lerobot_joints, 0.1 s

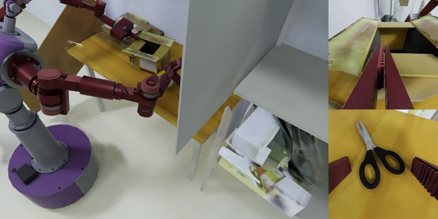R joints 17 37 7 -73 38 81 95, 730 -704 18, 27 -62 -74, -92 -39 0, 84. L joints -53 94 63 -53 113 43 116, 812 -120 170, 27 -91 -31, -96 -28 -1, 0. Base. Camera -78 -1124 1062, 48 42 -77, 66 -75 0
{"right_j1.pos": 16.6, "right_j2.pos": 37.5, "right_j3.pos": 7.0, "right_j4.pos": -73.1, "right_j5.pos": 38.5, "right_j6.pos": 81.0, "right_j7.pos": 94.9, "right_grip.pos": 92, "left_j1.pos": -53.0, "left_j2.pos": 94.2, "left_j3.pos": 63.1, "left_j4.pos": -53.5, "left_j5.pos": 112.6, "left_j6.pos": 42.9, "left_j7.pos": 115.7, "left_grip.pos": 0, "forward.pos": 0.0, "left.pos": 0.0, "turn_left.pos": 0.0}

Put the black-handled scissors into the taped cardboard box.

{"right_j1.pos": 16.5, "right_j2.pos": 37.6, "right_j3.pos": 7.0, "right_j4.pos": -73.0, "right_j5.pos": 38.4, "right_j6.pos": 80.9, "right_j7.pos": 95.0, "right_grip.pos": 85, "left_j1.pos": -53.0, "left_j2.pos": 94.2, "left_j3.pos": 63.1, "left_j4.pos": -53.5, "left_j5.pos": 112.6, "left_j6.pos": 42.9, "left_j7.pos": 115.7, "left_grip.pos": 0, "forward.pos": 0.0, "left.pos": 0.0, "turn_left.pos": 0.0}
